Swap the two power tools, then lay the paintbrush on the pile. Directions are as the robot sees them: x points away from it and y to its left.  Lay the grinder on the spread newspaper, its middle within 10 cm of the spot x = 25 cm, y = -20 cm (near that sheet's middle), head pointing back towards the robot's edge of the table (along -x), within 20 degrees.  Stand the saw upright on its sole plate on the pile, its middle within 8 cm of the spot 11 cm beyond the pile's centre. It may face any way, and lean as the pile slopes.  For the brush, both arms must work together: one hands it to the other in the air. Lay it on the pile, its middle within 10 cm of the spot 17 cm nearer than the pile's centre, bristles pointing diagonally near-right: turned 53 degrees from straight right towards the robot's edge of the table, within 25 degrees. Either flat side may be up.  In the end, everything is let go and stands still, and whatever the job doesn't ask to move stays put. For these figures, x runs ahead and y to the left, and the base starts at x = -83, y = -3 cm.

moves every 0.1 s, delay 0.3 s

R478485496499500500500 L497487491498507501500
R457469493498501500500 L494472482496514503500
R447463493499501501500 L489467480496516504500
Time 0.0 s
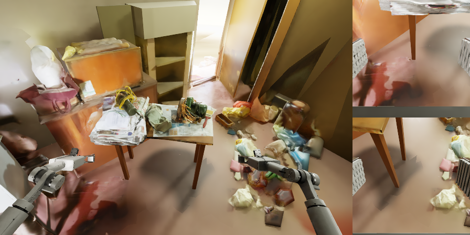C540 R601685390496566575600501504081e609634255 L387687388498567574600504499082e384633252 E500539

R447463494499501500500e471500509 L489467480496516504500e440477500
R448464494499501500500e479498513 L489467480496516504500
R451463495499500500500 L490468480495516504500
R450464494499501500500 L490467481496515504500
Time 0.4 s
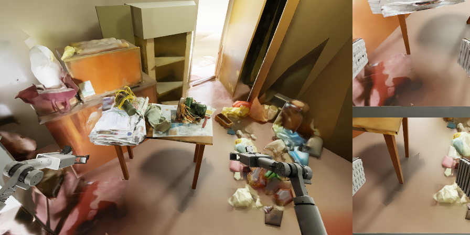C540 R585675385498570572600500503081e595635255 L386676381511571569598506479082e367628251 E500539

R448463494499501500500e471484514 L490466482496516504500
R446462493498501501500e479483520 L490468481496516504500
R449460494 L490467482496514504500
R446461494499500501500 L491468481496515504500
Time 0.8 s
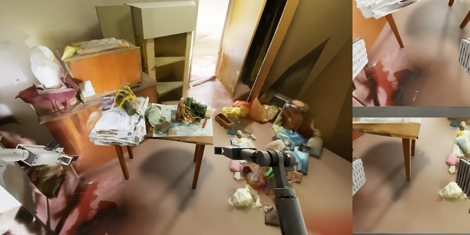C540 R563661381499572569600500501081e582633261 L383664371523577559589508455082e345616253 E500539

R446461493499500500500e486484544 L491466481496516503500
R447460495500501500500e487480549 L490466481496515503500
R448460495499500499500 L491466482496515504500
R449460495499500499500 L492466481496516504500
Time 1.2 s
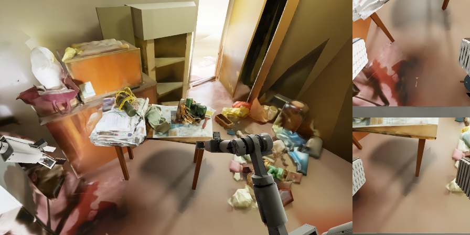C540 R541647376500575566600500499081e573628272 L380653361532583546575508434082e331601256 E500539

R448461495e479464549 L492465482496516503500
R449460495500500500500e479457549 L491466482496516503500
R449460495499500500500 L491466482496516504500
R447459495499500500500 L492466481496515504500
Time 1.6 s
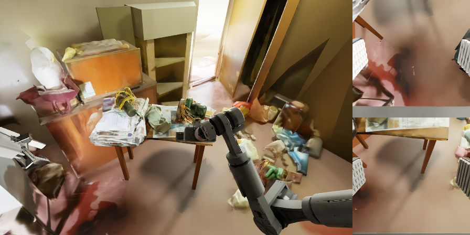C540 R520632372502577564600500497081e564617292 L377640352538588530556505417082e322587261 E500539

R447459494e471436538 L493466483497515503500
R471474498e485460522 L496480492498509502500
R494489503 L499493501
R500499502 L500498500
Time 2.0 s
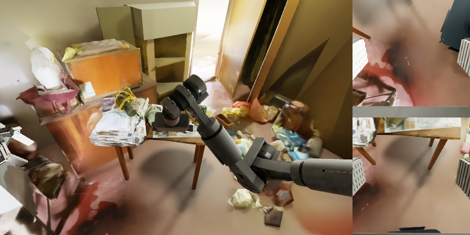C540 R497617368502579561600500496081e553598308 L374626342539591514534500406082e317575266 E500539

R499498501
R499498501
R499498501
R499499501
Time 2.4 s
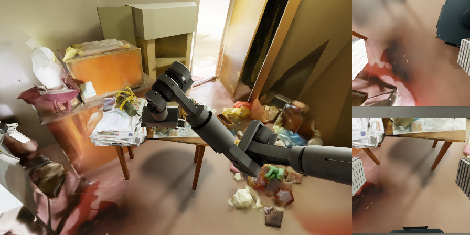C540 R492613367502579562600500497081e550590313 L373623342538592511529499404082e317572269 E500539

R499507501e498505500 L500506500e500507499
R500513500e498512500 L500513500e500514499
R500516499e497516502 L501516500e498517499
R500516499e496518504 L501516500e496518500
R500518501e496520504 L500518500e496519500
R500517501e496519503 L500518500e497519499
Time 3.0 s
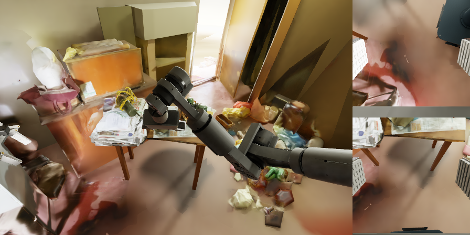C540 R493616368502578562600500496081e551592312 L374625342538592511529500404082e318575269 E500539

R500516499e495519504 L500517499e496518500
R499518500e495520505 L500518500e496520500
R499518501e496519504 L500518500e497519500
R500517500e495520505 L501516500e496518500
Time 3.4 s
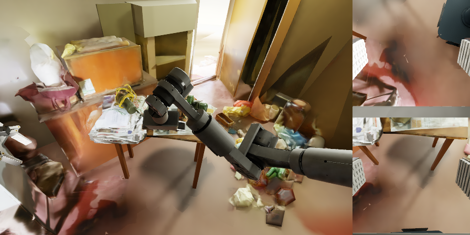C540 R493616368502578562600500496081e551592312 L373625342538592511529500404082e318575269 E500539

R500517500e495521505 L500518500e496520501
R500517500e496520504 L500518500e497520500
R499517500e497519503 L500518500e497519499
R500517500e496519504 L500516500e496518500
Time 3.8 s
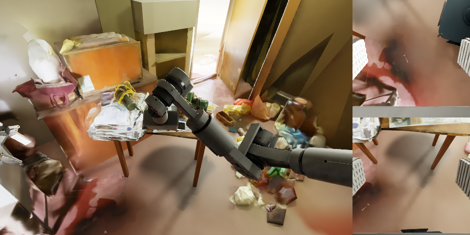C540 R493616368503578562600499496081e551592312 L373625342538592511529500404082e317574269 E500539

R500518501e496521504 L500518500e496519500
R500517500e496519503 L500518500e497519499
R500511499e496513505 L500510500e496512500
R499506500e496508505 L500505501e496508501
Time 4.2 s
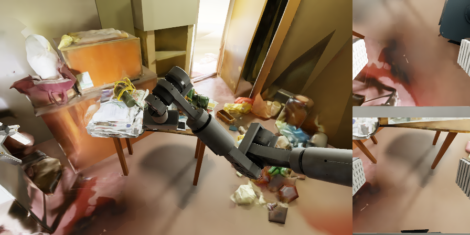C540 R493616368503578562600500496081e551592312 L373625342538592511529500404082e317574269 E500539

R500502501e495505504 L500503500e496505500
R500502500e495506504 L500503500e496504500
R500503500e495506505 L500502500e495504500
R499502500e495506506 L500502500e495505500
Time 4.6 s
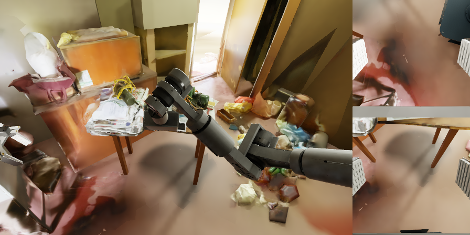C540 R493617368503579562600499496081e551592312 L374626342538592511529499404082e318575269 E500539

R500502500e495506506 L500503500e495505501
R499503501e496506504 L500504500e497505499
R499503500e496504503 L500503500e497504499
R500503500e496504503 L500503500e497504500
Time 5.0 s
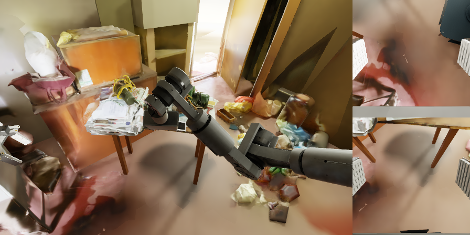C540 R493616368503579562600499496081e551592312 L373625342538592511529500404082e317575269 E500539

R500502500e496505504 L500502500e497504500
R500502500e496505504 L500502500e496504500
R500503500e496505505 L501503500e496504500
R500503500e496506505 L500503500e496505500
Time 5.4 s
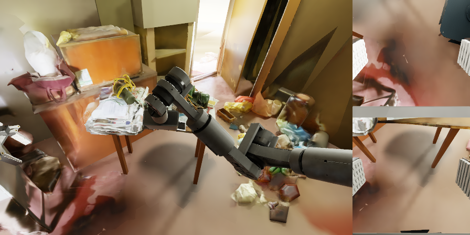C540 R493616368503579562600500496081e551592312 L374625342538592511529500404082e317575269 E500539

R500502500e495506505 L500503500e496505500
R499503501e496505503 L500504500e497505499
R499502501e497503502 L500502499e498504499
R500503500e497504503 L500502500e498504499
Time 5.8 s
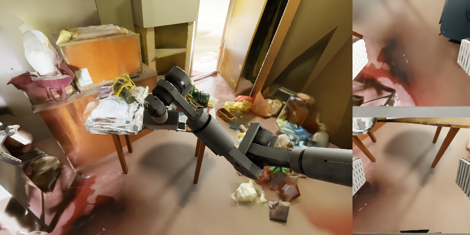C540 R493615368503579562600499496081e551591312 L373625341538592511529500404082e317574269 E500539

Re497503503 Le497503500
Re496502503 Le497502499
Re496502503 Le497502499
Re496502503 Le497502499
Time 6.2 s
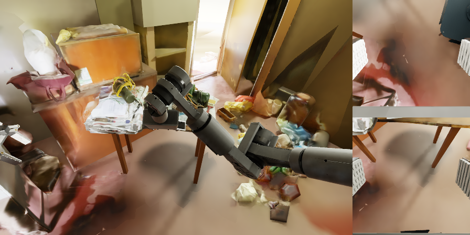C540 R493615368503579562600500496081e551591313 L374625341538592511529500404082e317574269 E500539

Re496502504 Le497502499
Re496502504
Re496502503
Re496502503
Re496502504
B505500499
B510500498
B515500497
B518501496
B518501496
B518501495
B517501496
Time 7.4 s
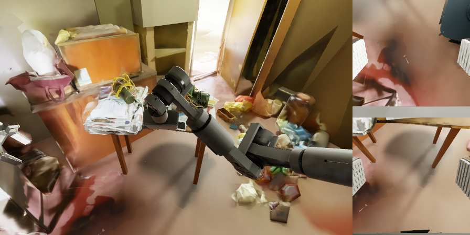C540 R493616368503579562600500496081e551592312 L374625341538592511529500404082e317574269 E500539

B517501496
B517501496
B518501495
B518501495
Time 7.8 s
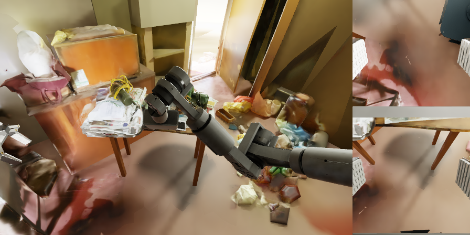C540 R493616368503579562600500496081e551592312 L374625341538592511529500404082e317574269 E500539

B518501495
B518502496
B518502496
B517502496
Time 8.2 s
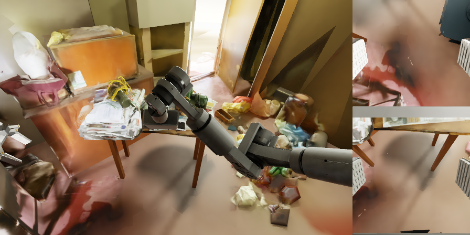C540 R493616368503579562600500496081e551592312 L374625341538592511529500404082e317574269 E500539

B517501496
B517501496
B518501495
B518501495
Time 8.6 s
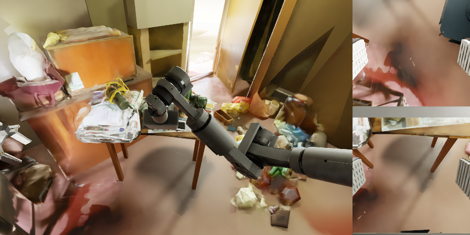C540 R493616368503579562600500496081e551592312 L374625341538592511529500404082e317574269 E500539

B518501496
B518501496
B517501496
B517501496
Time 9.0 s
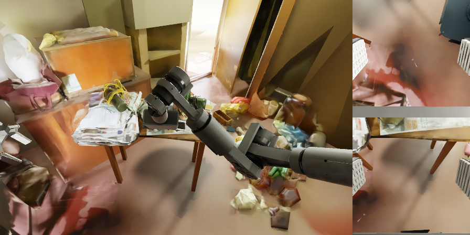C540 R493616368503579562600500496081e551592312 L374625341538592511529500404082e317574269 E500539

B517501495
B518501495
B518501496
B518501496
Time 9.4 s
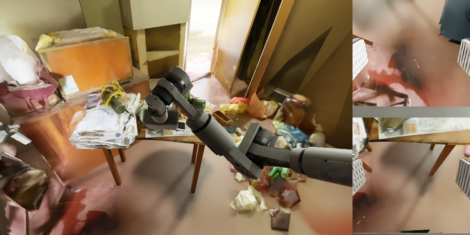C540 R493616368503579562600500496081e551592312 L374625341538592511529500404082e317574269 E500539

B518501496
B518501496
B518501495
B517501495
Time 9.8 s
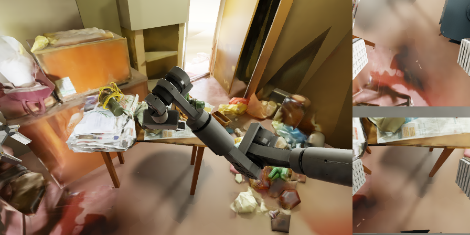C540 R493616368503579562600500496081e551592312 L374625341538592511529500404082e317574269 E500539

B517501496
B517501496
B518501496
B518501496
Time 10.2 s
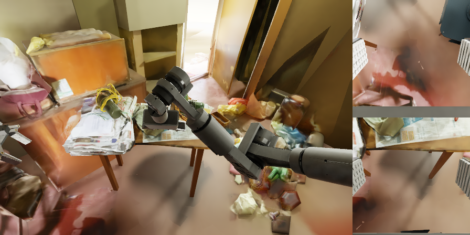C540 R493616368503579562600500496081e551592312 L374625341538592511528500404082e317574269 E500539

B518500495
B518500495
B517500496
B517500496
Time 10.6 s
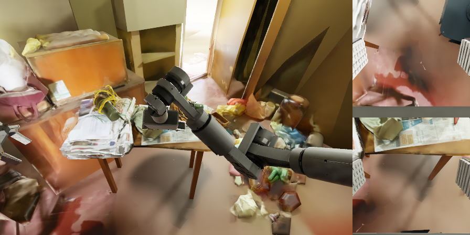C540 R493616368503579562600500496081e551592312 L374625341538592511528500404082e317574269 E500539

B517500496
B518500496
B518500495
B518500495
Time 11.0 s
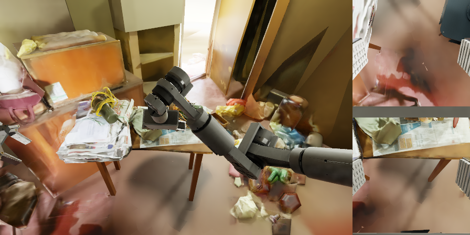C540 R493616368503579562600500496081e551592312 L374625341538592511528500404082e317574269 E500539

B518500495
B518500496
B518500496
B518500496
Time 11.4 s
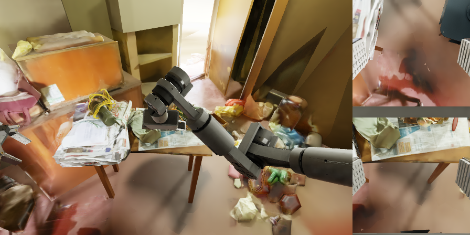C540 R493616368503579562600500496081e551592312 L374625341538592511528500404082e317574269 E500539

B517500496
B517500496
B517500496
B518500495
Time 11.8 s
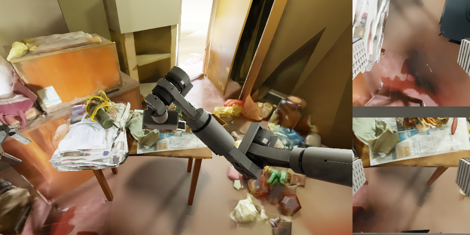C540 R493616368503579562600500496081e551592312 L374625341538592511528500404082e317574269 E500539

B518500495
B518500496
B518500496
B518500496
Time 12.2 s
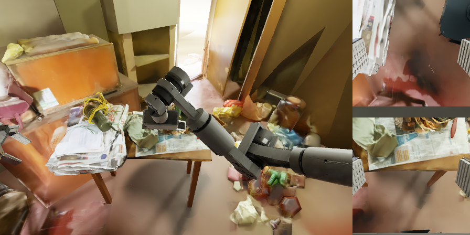C540 R493616368503579562600500496081e551592312 L374625341538592511528500404082e317574269 E500539

B518500496
B518500495
B517501495
B517501496
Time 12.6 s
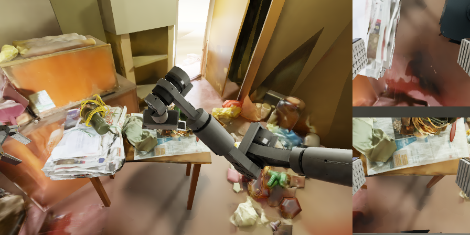C540 R493616368503579562600500496081e551592312 L374625341538592511528500404082e317574269 E500539

B517500496
B518500496
B518500496
B518500495
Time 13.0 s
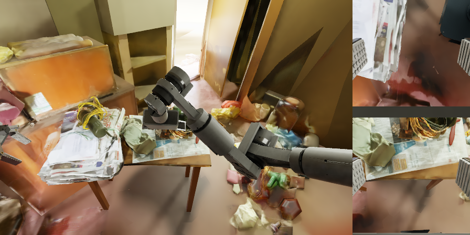C540 R493616368503579562600500496081e551592312 L374625341538592511528500404082e317574269 E500539

B518500495
B518500496
B518500496
B517500496
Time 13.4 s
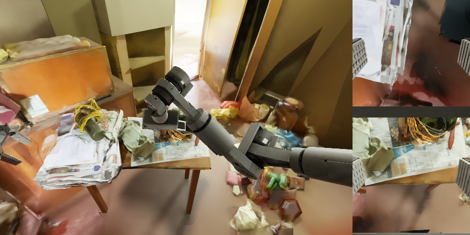C540 R493616368503579562600500496081e551592312 L374625341538592511528500404082e317574269 E500539

B517500496
B517500496
B518500495
B518500495
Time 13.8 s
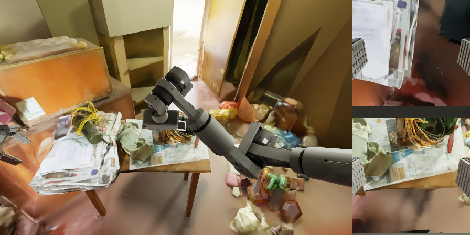C540 R493616368503579562600500496081e551592312 L374625341538592511528500404082e317574269 E500539

B518500496
B518500496
B518500496
B518500495
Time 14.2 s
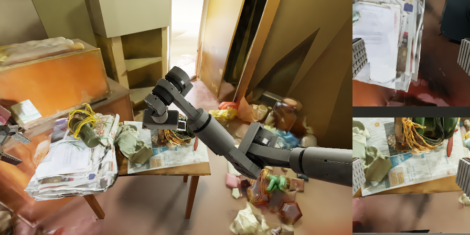C540 R493616368503579562600500496081e551592312 L374625341538592511528500404082e317574269 E500539

B518500495
B517500496
B517500496
B517501496
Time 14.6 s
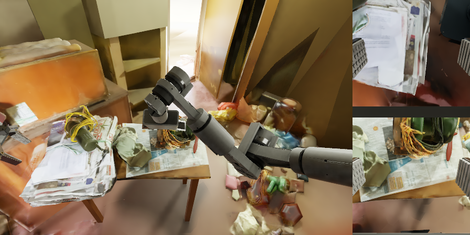C540 R493616368503579562600500496081e551592312 L374625341538592511528500404082e317574269 E500539

B518501496
B518500495
B518500495
B518500495
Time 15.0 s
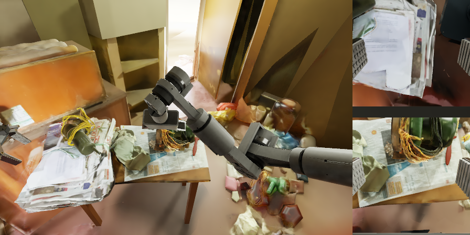C540 R493616368503579562600500496081e551592312 L374625341538592511528500404082e317574269 E500539

B518500496
B518500496
B518500496
B517500496
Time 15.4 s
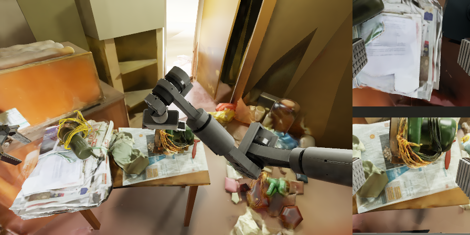C540 R493616368503579562600500496081e551592312 L374625341538592511528500404082e317574269 E500539

B517500496
B517500496
B518500496
B518500495
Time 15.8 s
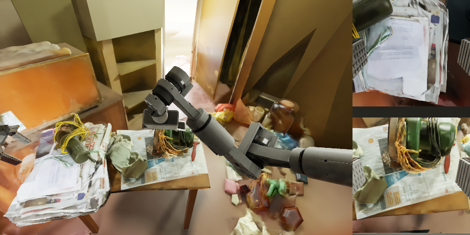C540 R493616368503579562600500496081e551592312 L374625341538592511528500404082e317574269 E500539

B518500495
B518500495
B518500496
B518500496
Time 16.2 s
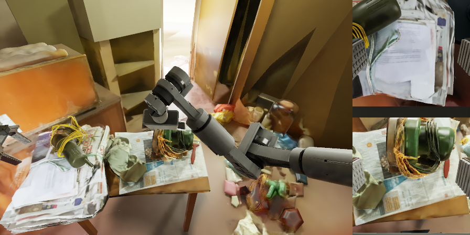C540 R493616368503579562600500496081e551592312 L374625341538592511528500404082e317574269 E500539

B518501496
B518501496
B517500496
B517500496
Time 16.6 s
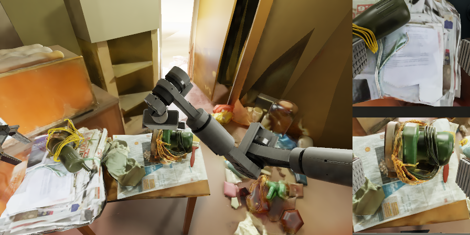C540 R493616368503579562600500496081e551592312 L374625341538592511528500404082e317574269 E500539

B517500496
B518500495
B518500495
B518500496
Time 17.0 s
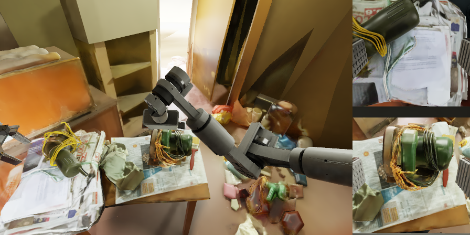C540 R493616368503579562600500496081e551592312 L374625341538592511528500404082e317574269 E500539

B518500496
B518500496
B518500496
B518500495
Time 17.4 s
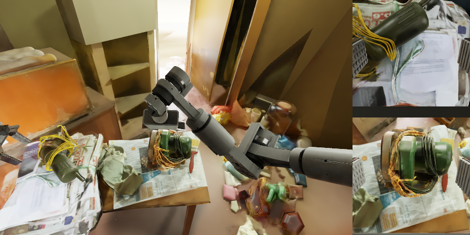C540 R493616368503579562600500496081e551592312 L374625341538592511528500404082e317574269 E500539

B518500495
B517500496
B517501496
B517501496
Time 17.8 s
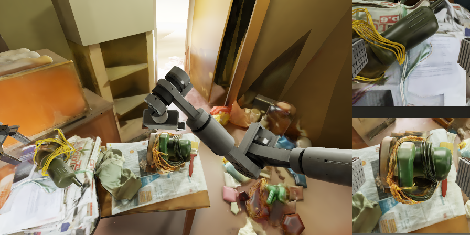C540 R493616368503579562600500496081e551592312 L374625341538592511528500404082e317574269 E500539

B518500495
B518500495
B518500496
B513500497
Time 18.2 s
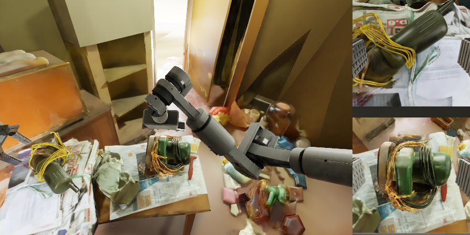C540 R493616368503579562600500496081e551592312 L374625341538592511528500404082e317574269 E500539

B508500498
hold
hold
hold
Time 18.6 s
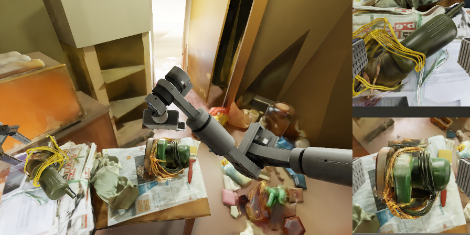C540 R493616368503579562600500496081e551592312 L374625341538592511528500404082e317574269 E500539

hold
R498506502 L499508500501509501500
R497513504501501499500 L499516501501518503500
R498516504502501499500e508498507 L501518502501519504500
R497516504502501500500e511496511 L501517503501520504500
R499516507503501499500 L500517502500520504500
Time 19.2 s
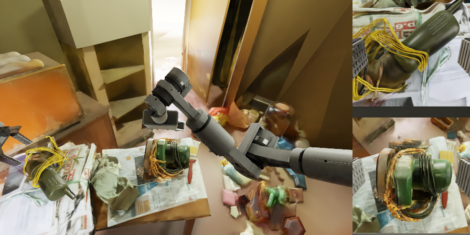C540 R493617369503578562600500496081e551592312 L373627341538592508519501402082e318575270 E500539

R498518506503500499500 L501517502501520504500
R497517504503500499500e507498505 L501517502501520504500
R498516504503501500500e507494509 L501517502500519504500
R499514506503501499500 L501517502501520504500
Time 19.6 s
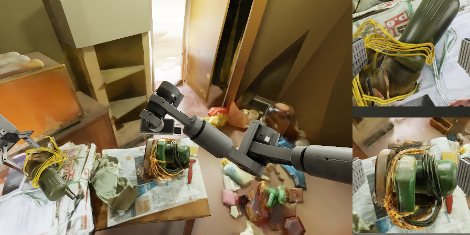C540 R491624371504576565600500495081e554592314 L373635342533594498487502401082e322578278 E500539

R498515505502500499500 L500517502501521504500
R497515504502500500500 L500518501500520504500
R498516504502501500500e502496504 L501517502501520504500
R499510502e502493506 L501509501501511502500
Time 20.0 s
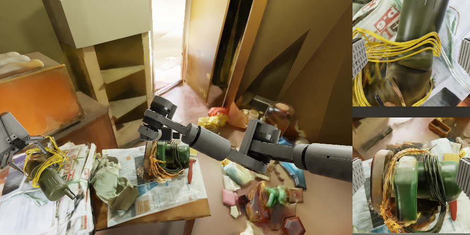C540 R490630373505573568600499494081e556592315 L373641343526596491461502408082e326580285 E500539

L501502500
hold
hold
hold
